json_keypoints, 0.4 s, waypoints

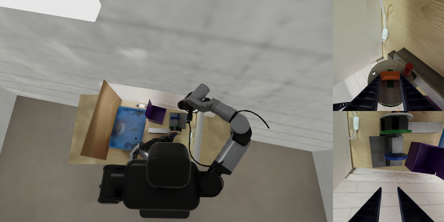R 439 -126 221, -1 16 -99, 2 99 16, 31. L 285 -74 92, 45 -70 -56, 1 63 -78, 36. Camera 66 -12 1362, 30 0 -95, 2 -100 1
{"right": {"points": [440.1, -145.2, 339.5, 438.7, -151.5, 217.0, 439.5, -100.7, 225.1]}, "left": {"points": [231.5, 10.0, 158.3, 285.3, -56.6, 69.7, 284.5, -91.7, 113.3]}}

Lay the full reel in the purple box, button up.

{"right": {"points": [447.8, -144.6, 415.6, 448.0, -149.2, 293.0, 448.6, -98.3, 302.0]}, "left": {"points": [231.4, 10.1, 158.2, 285.1, -67.9, 83.7, 284.7, -80.4, 99.3]}}
